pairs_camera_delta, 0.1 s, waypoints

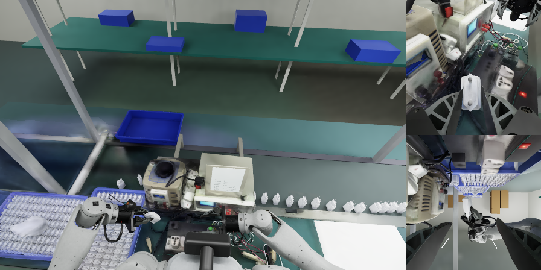R -5 388 897, -97 11 23, -8 71 -70, 70. L -234 367 931, 75 29 60, 34 60 -72, 24. Camera 1178, 2 -70 -71

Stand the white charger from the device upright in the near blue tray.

R: position x=+5 y=+0 z=-1 rotation rx=-0.2 ry=-0.4 rz=+0.1 grip=+1 | L: position x=-94 y=+2 z=+53 rotation rx=-6.2 ry=-25.1 rz=-14.0 grip=-7
